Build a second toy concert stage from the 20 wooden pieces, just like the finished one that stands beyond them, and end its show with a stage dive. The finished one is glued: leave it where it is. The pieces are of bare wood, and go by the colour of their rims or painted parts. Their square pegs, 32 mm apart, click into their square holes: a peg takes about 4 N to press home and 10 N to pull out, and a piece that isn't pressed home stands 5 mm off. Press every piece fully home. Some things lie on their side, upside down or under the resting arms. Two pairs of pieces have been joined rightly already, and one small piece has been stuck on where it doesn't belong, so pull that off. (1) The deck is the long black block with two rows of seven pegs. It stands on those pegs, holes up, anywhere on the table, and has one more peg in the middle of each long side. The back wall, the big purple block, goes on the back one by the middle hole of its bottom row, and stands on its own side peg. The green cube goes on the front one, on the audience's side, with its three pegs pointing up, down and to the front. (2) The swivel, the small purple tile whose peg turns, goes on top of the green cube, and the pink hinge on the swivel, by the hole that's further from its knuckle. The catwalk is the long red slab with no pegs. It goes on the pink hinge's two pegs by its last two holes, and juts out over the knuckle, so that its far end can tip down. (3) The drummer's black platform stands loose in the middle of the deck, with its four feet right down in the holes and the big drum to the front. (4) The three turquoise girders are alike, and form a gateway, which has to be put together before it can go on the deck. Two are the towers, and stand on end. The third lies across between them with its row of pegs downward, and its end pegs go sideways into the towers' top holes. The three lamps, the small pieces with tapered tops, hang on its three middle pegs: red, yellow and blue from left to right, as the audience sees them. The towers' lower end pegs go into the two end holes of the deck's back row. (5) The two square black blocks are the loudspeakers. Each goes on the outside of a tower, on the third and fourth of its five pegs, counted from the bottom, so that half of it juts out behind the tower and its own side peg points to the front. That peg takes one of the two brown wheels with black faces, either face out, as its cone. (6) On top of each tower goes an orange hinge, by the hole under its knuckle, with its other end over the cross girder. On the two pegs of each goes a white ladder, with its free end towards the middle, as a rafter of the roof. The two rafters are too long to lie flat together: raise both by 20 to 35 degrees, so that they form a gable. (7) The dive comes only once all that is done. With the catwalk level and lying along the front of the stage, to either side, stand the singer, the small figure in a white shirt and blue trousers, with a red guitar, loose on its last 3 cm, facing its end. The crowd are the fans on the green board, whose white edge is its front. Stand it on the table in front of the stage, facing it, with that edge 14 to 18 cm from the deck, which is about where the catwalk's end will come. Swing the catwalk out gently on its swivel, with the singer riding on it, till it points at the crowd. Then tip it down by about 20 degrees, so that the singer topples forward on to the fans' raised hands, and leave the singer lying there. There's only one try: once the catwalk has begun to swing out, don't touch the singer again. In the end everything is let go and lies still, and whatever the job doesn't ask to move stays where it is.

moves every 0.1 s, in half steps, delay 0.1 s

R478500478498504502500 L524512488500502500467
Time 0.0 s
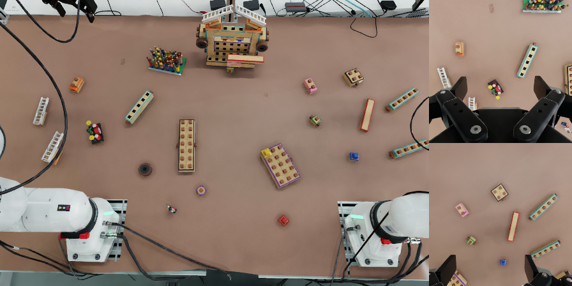C571 R647647400498600496598501480089e642593287 L389658406495600501598505479088e382593286

R456500456498508506500 L550526474500506500467
R423500419494514510500 L588544455500510498469
R393496385494520516500 L619556437502512496485
R373490359492526520500 L637564421502514496500
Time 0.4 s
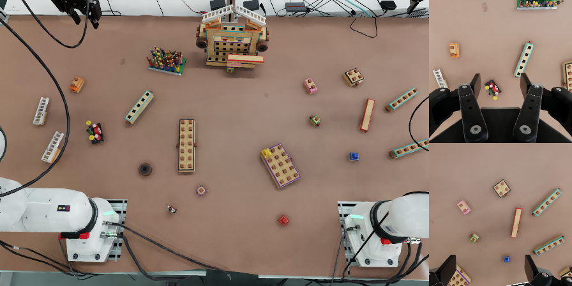C571 R641648397496600494597502476089e642592284 L397662404495600500597505474056e382593285

R369488343490530522500 L641564411504516496500
R369490337488534524500 L639564407504518494500
R371494337486536524500 L637564407504518494500
R373500341484538524500 L633564409504518494500
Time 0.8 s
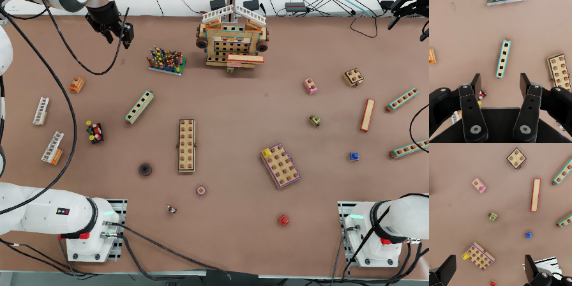C571 R619647376483598488591511460089e641590268 L422675392497600501593503462055e385592279

R375502343482538524500 L633566411504520494500
R375502345480538524500 L633566413504522492500
R377502347480540524500 L635566415504522492500
R381520351476542526500 L633564417504522492500
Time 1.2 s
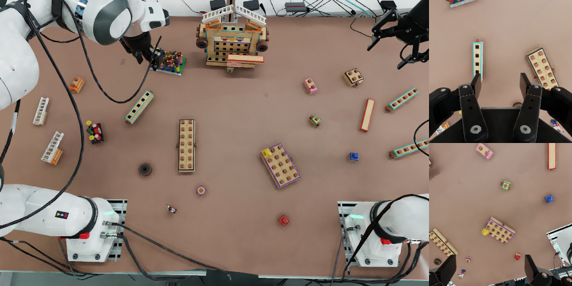C571 R600647356470593482581515443089e642590253 L444686380499600502587501450055e388591276

R385538357474544526500 L635564419504522492500
R407584383472544524500 L637566421502522492500
R429622407472542524500 L639568425502524492500
R449654432472538522500 L643572427502524492500
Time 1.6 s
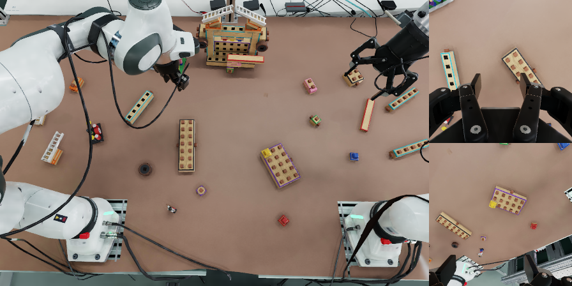C571 R586654340457587475568513428089e643592243 L462694369502600504580501439055e391592275

R460666446474536520500 L645574429502524494500
R464668454474534518500 L643576431502524494500
R464664458476532516500 L641576435504524496500
R464662462478526516500 L642574441504524498500
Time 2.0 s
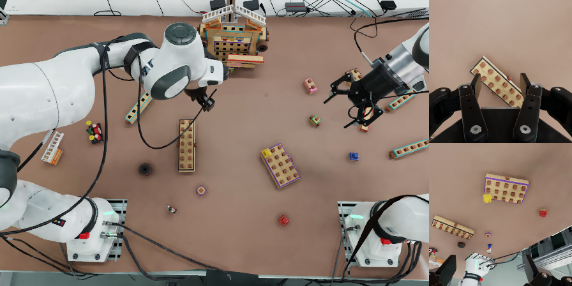C571 R580682331444577471551506414089e643593241 L486707355507600504569498427055e397594282

R462664466480520514500 L646572443504524498500
R462668470486512510500 L652568445504524496500
R460670474492506506500 L656570447504522496500
R460670476496502504500 L656572447504522496500
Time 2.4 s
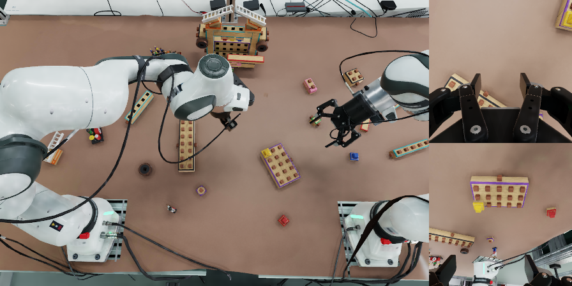C571 R576708326437572471543501410089e641591251 L506718343509599505558499419055e405599291

R460668476 L658572445504520496500
R464652478 L658572447504518496500
R466638482 L656570449504516496500
R464610484 L642564459504514498500
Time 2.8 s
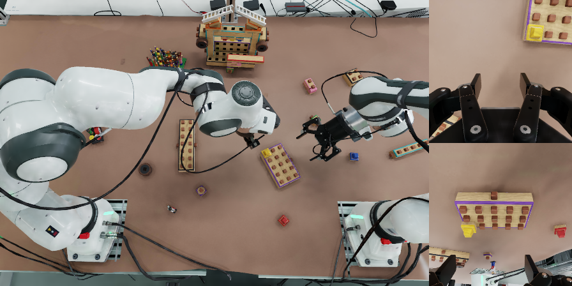C571 R572728322437572470543501410089e637590267 L525727333511599504549498413055e416607298

R460586490 L628560467506510498500
R464552500 L598556485506506498500
R472524506 L570556499506502500500
R480508512 L542536510
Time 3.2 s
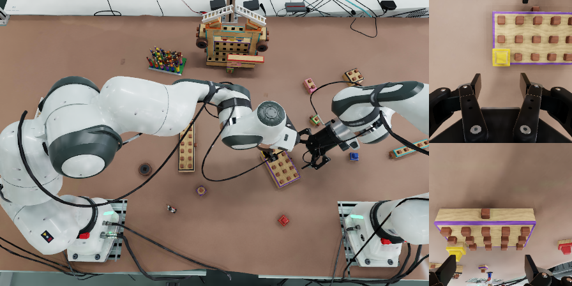C571 R569742318437571468544499410089e632592282 L543738325512599504543498410055e429618302

R484498512 L526518518
R488498510 L518502520506498500500
R488498508 L514492518506498500500
R490498506 L512490514506498500500
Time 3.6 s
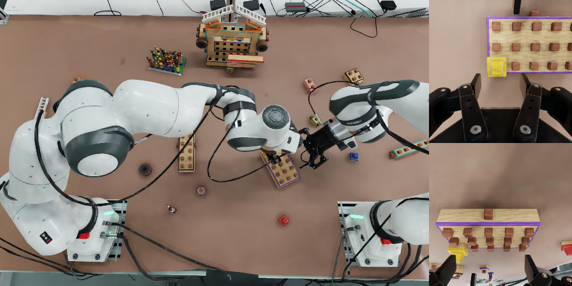C571 R568742319437571469544500410089e631593284 L545741325512599503543498410055e432622303

R494500502 L508494512506500500500
L506496508
L502500504
hold
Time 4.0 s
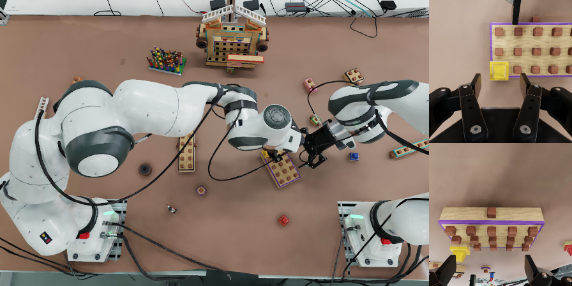C571 R567742319436571470543501410089e631593283 L546740327513599506543499410055e432622303

hold
hold
hold
hold
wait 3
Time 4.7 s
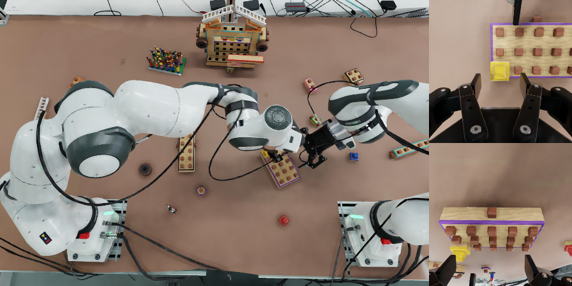C571 R567742320436571470543501410089e631593284 L546741327512599506543500410055e432622303

R490512496 L502516500
R480522490 L504534502
R466536482 L506548502
R458548478 L510556502
R458550480 L514548502
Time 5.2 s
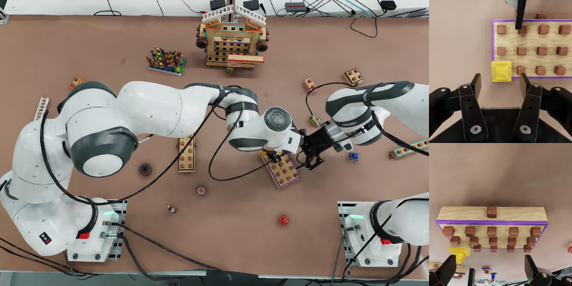C571 R564744318436571471542502409089e629593285 L545745327511599506543501410055e433624303

R460548484 L514538502
R466538492 L512522502
R472530496 L510508502
R482518502 L510498500
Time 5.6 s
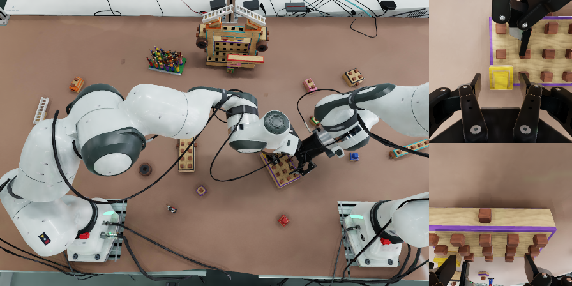C571 R559751315436571470543501410089e625596292 L546751328511599506543500410056e436628304

R488510504 L508500500
R492504504 L508500500
R494502504 L504500500
R494500504 L502502500
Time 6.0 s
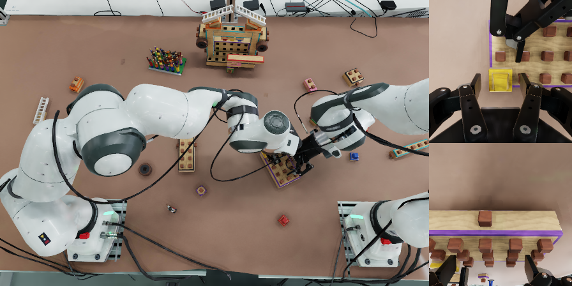C571 R558752315436571470543501410089e624597294 L547750328512599506543500410056e436628304

R494502504
R494502502
R496502502
hold
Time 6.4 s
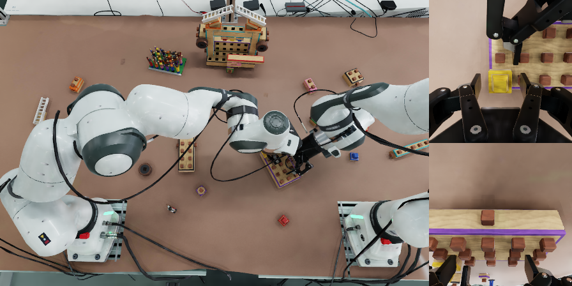C571 R557752315436571470543501410089e624597294 L547751328512599506543500410056e436628304

hold
hold
R500500500500500500460 L498500498500498500460
R502500500500500500460 L498500498500498500460
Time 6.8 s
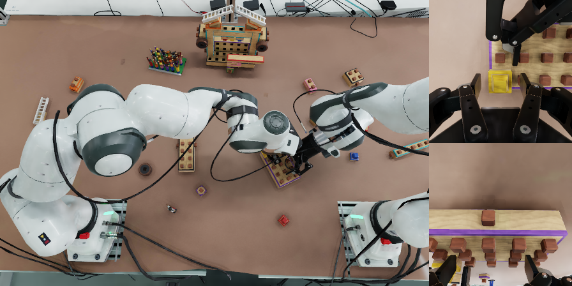C571 R557752315436571470543501410088e624598294 L547751328513599506543500410055e436628304

R502500500500500500460 L498500498500500500460
R500498498500500500460 L492504504500500502461
R502496498500500500460 L496506494498500502470
R502496498500500500460 L496506494498500502470
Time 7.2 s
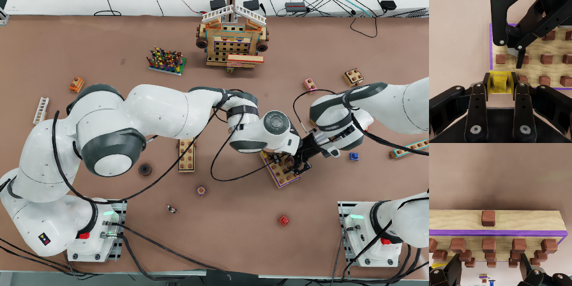C571 R557752315436571470543501410078e624598294 L547750328513599507543501410031e436628304

R502496498 L496506494498500502470
R502496498 L496506494
R502496498 L496506494
R502496498 L496506494
R502496498 L496506494
R502496498 L496506494
R502496498 L496506494
R502496498 L496506494
R502496498 L496506494
R502496498 L496506494
R502496498 L496506494
R502496498 L496506494
R502496498 L496506494
R502496498 L496506494
R502496498 L496506494
R502496498 L496506494
R502496498 L496506494
R502496498 L496506496
R504500498 L498504498
R506504498 L500500500500500500490
R510508496 L504494500
R514512494498500498490 L508488502
R518514492 L512484504
R520518490 L516478504
R524520490 L520472506
R526522488 L522468506502500498490
R528526488 L526464508
R530528486498500496490 L528460510500500494490
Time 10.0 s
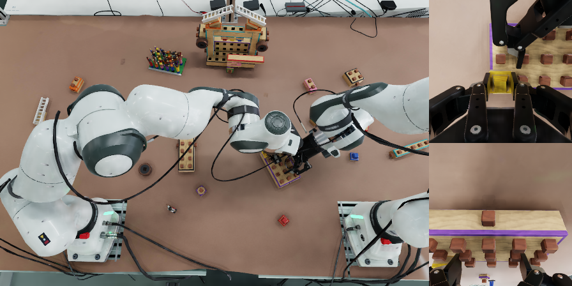C571 R557752315436571470543501410078e624598294 L547750328512599507543501410030e436628304

R530528488 L530458512500500492490
R532530488 L532454512500500492490
R532530488 L532454512500500494490
R532530488 L532454512
R530530488 L530454514
R530530488 L530454514
R530530488 L530454514502500494490
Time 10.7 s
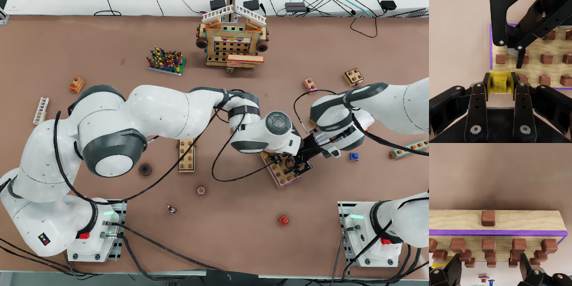C571 R558752315436571470543501410078e624597294 L548750328512599507543501410030e436628304

R528530488 L528454514502500494490
R522526490 L522464510502500494490
R514524492 L514474508
R508522492 L508484506
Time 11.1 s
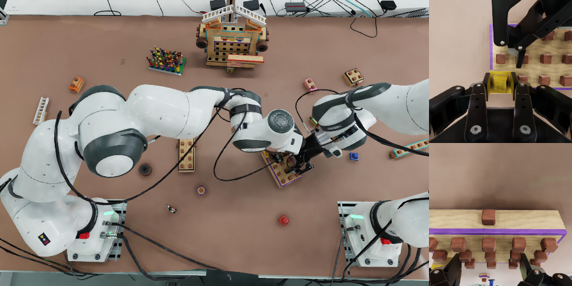C571 R559751315436571471543502410078e625597293 L549748328512599507544501410030e436629304

R504520492 L504490504
R504520492 L504490504
R504520492 L504490504
R504520492 L504490504
R504520492 L504490504
R504520492 L504490504
R502520490 L504490502
R502520490 L502488502
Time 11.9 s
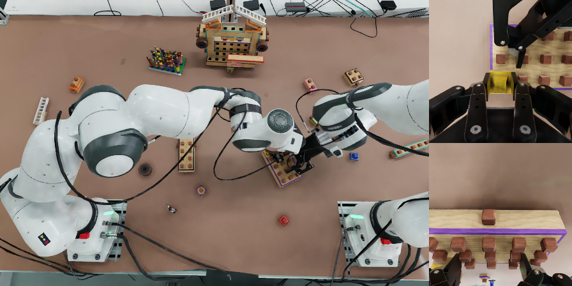C571 R559751316436572472543502410078e625597293 L549748329513599507544500410030e436628304

R502518490 L502488502
R502518490 L502488500
R502518490 L502488500
R500518490 L502488500
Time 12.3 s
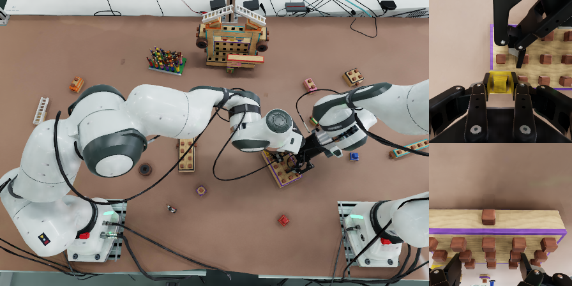C571 R559751316436572472543502410078e625597293 L549748329514599507544500410030e436628304

R500520490 L502490500
R502520488 L500492500
R502522488 L500494500
R502522488494500498490 L500496498
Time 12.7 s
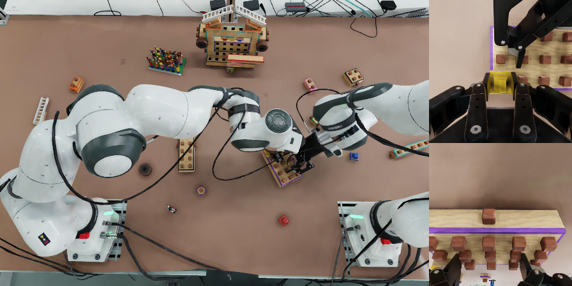C571 R559751316436572472543503410078e625597292 L549747329514599507543501410031e436628304

R502524488494500498490
R502524486494500498490
R502524486494500498490
R502524486494500498490 L496506498498500502490
R502524486494500496490 L492510496
R506530484494500496490 L498504498
R510534482494500496490 L504496500
R514536482494500496490 L508490502
R516540480494500496490 L512484502496500504490
R520542478494500494490 L516480504
R522546478494500494490 L518476504
R524548478494500494490 L522474506500500498490
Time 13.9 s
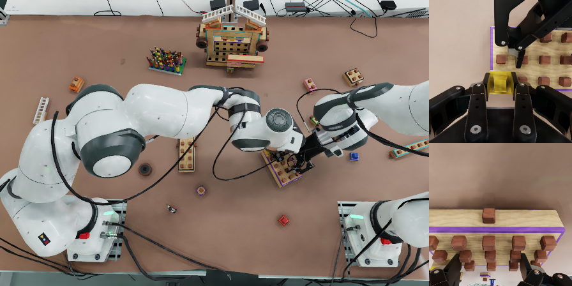C571 R559750316436571472543503410078e625596292 L549746329514599507544500410031e436627304

R526552476494500494490 L524472506504500494490
R524552476494500492490 L522476506504502494490
R524554476494500492490 L520478506504502494490
R522554476494498492490 L518480504502502498490
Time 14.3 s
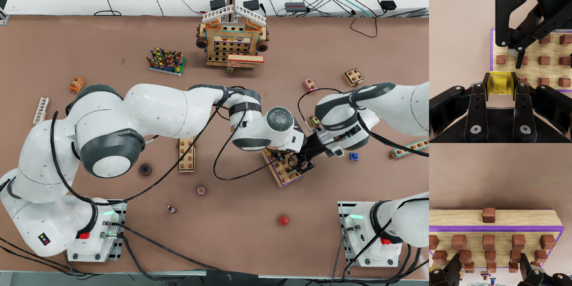C571 R559750316435571472542503409078e626596291 L550745329514599507544500410031e436627303

R522556474494498492490 L518482504
R520556474494498492490 L518482504
R520556474494498492490 L518482504
R514548478494498492490 L510494502500502500490
R506542482494498494490 L502504500
R500538484494498494490 L496512498500500502490
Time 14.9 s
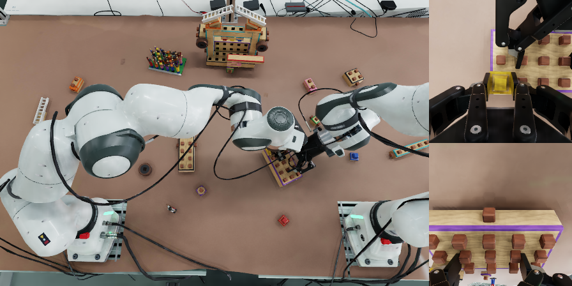C571 R560749316435571473542504409078e626596291 L551744329515599508544500410030e436627303

R494534486494498496490 L490520496
R494534486494498496490 L490520496
R494534486494498496490 L490520496
R494534486494498496490 L490520496
R494534486494498496490 L490520496
R494534486494498496490 L490520496
R494534486494498496490 L490520496
R494534486494498496490 L490520496
R494534486494498496490 L490520496
R494534486494498496490 L490518496
R494532486494498496490 L490518496
R494532488494498496490 L490516498
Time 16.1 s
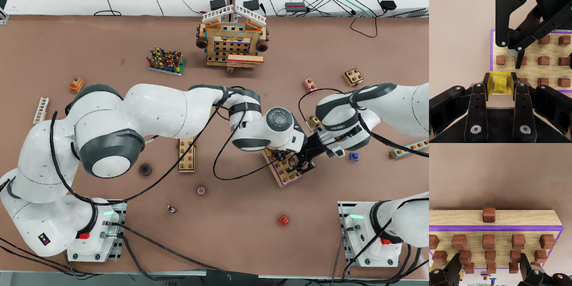C571 R560750316436571473542503409078e626596291 L551745329516598508544500410030e436627303

R494532488494498496490 L490516498
R494532490494498496490 L490514500
R496530492494498496490 L492512502
R498528492496498496490 L494508504
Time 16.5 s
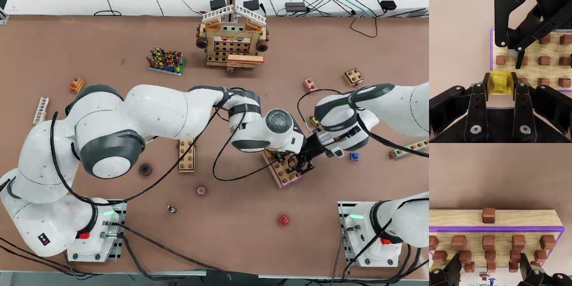C571 R559750315436571472543503410078e625596292 L550746328515599508544500410030e436627303

R498528494 L496506504
R498528494 L496506504
R498528494 L496506504
R498526494 L496506504
R498526494 L496506504
R500526494 L496504504
R500526494 L496504504
R500526494 L496504504
R500526494 L496504504
R500526494 L498502504
R500524494 L498502504
R502524494 L498500504
R502524494 L498500504
R502524494 L498500504
R502524494 L500500504
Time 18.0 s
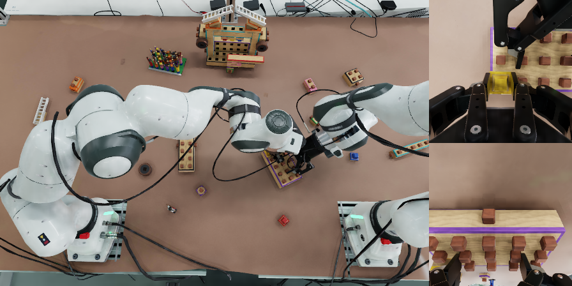C571 R559751315436571471543502410078e625597292 L550747328514599508544501410030e436627303

R502524494 L500500504
R502524494 L500500504
R502524494 L500500504
R502524494 L500498504
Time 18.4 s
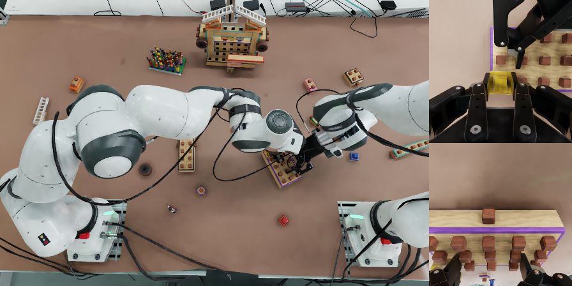C571 R559751315436571471542502409078e625597292 L550747328514599507544501410030e436627303

R502524494 L500498504
R504524494 L496502504498502500490
R504526492 L494506502
R510530490 L500498504
R514534488496498496490 L506488506
R518538486 L510482508498502496490
R522542484496498494490 L516474510496502492490
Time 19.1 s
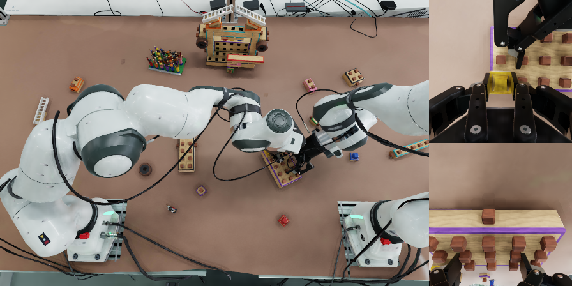C571 R559751315436571471542501409078e625597292 L549747328513599507544500410030e436628304

R526546482496498494490 L520468510496502490490
R530548482496498494490 L522464512498502490490
R530550480496498494490 L528458512504502496490
R532552478496498494490 L532454512510502502490
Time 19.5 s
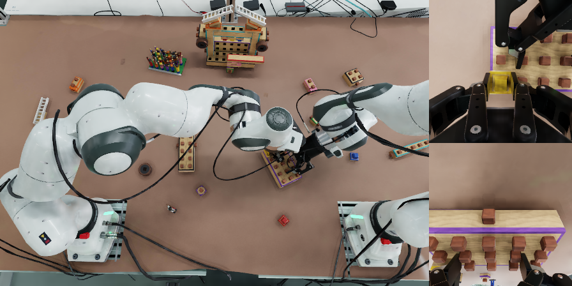C571 R559751315436571471542501409078e625597293 L550747328514599505544499410030e436628305

R532552478498498494490 L532454512510502502490
R532552478498498494490 L530454512510502500490
R532552478498498494490 L530454512506502492490
R532552478498498494490 L530454512504502486490
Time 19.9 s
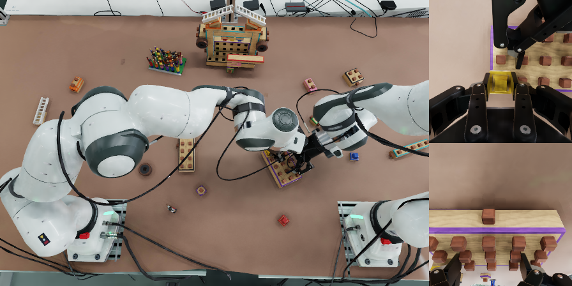C571 R559751315436571472542501409078e625597293 L550747328509599506544502410030e437629304

R532552478498498494490 L530454512502502486490
R532552478498496494490 L530454512502500486490
R522542482498496494490 L520466508502500488490
R514534486498496496490 L510480504502500490490
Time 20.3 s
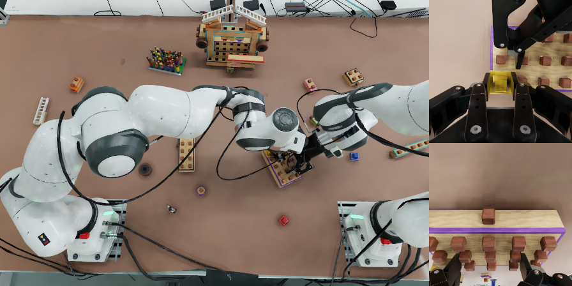C571 R559751316436571472541501409078e625597293 L550747329510599506544501410030e437630304

R508528488 L504488502502500490490
R502522492 L498498500502500490490
R502522492 L498496500502500490490
R502522490 L498496500502500492490
R502520490 L498494500502500492490
R502520490 L498494500502500494490
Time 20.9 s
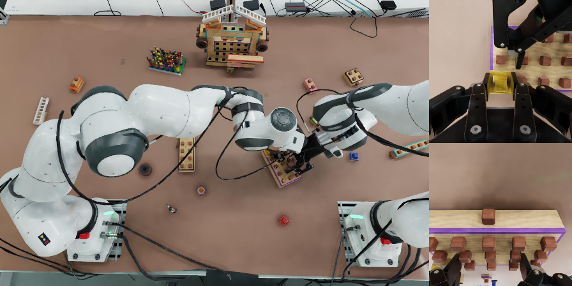C571 R559751316436572472541501409078e625597293 L550748329511599506543501410030e437629304

R502520490 L498494500502500494490
R502520490 L498494500502500494490
R502520490 L498494500502500494490
R502518490 L498492500
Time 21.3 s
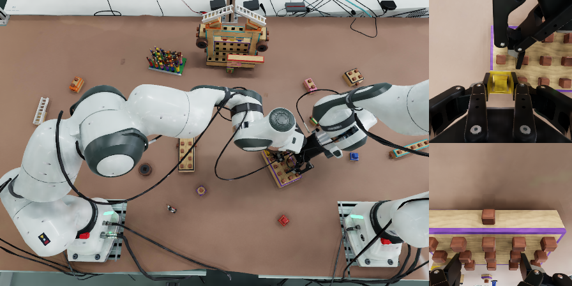C571 R559751316436572472541500409078e625597293 L550748329513599507543500410030e437629304

R504518490 L500490500
R504518490 L500490500
R504518490 L500490500
R504518490 L500490500
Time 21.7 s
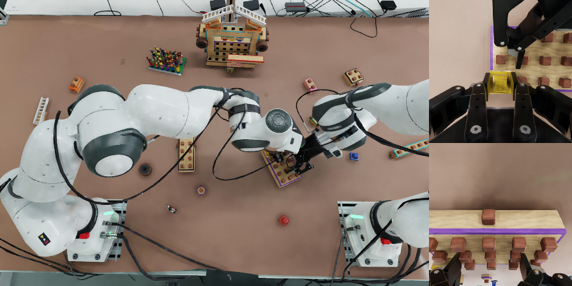C571 R559751316436572472541500409078e624597293 L549748329514599507543500410030e436628304

R504518490 L500490500
R504518490 L500490498
R506518488 L502492496
R506518488 L502492496
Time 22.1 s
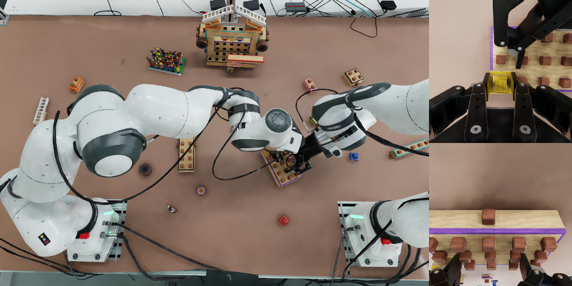C571 R558751316436572472541501409078e624597293 L549748329514599507543501410030e436627304

R508520486 L500496496
R510522486 L498498494
R516528482 L504488496
R522534480498496498490 L512480500
R526538478498496496490 L518472500504500494490
R530542476498496496490 L522464502510500490490
R534546474498496496490 L526460504510500490490
R532540476 L518476500506500494490
R534542476498496496490 L510506486492502506490
